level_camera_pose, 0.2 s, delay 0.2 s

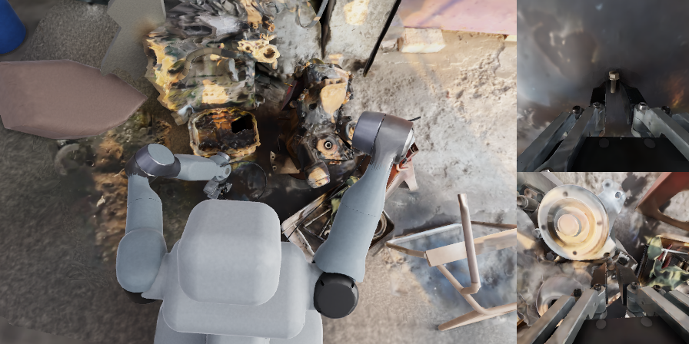R 385 1240 568, -13 94 32, 73 31 -61, 13. L -141 1560 489, 0 100 0, -89 0 45, 18. Camera 1575, 1 94 35, 100 -1 0
R596810392487594532573531439013 L465890372500600500411500545018

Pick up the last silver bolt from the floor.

R596811392487593533573532439000 L465891372500600500411500545000
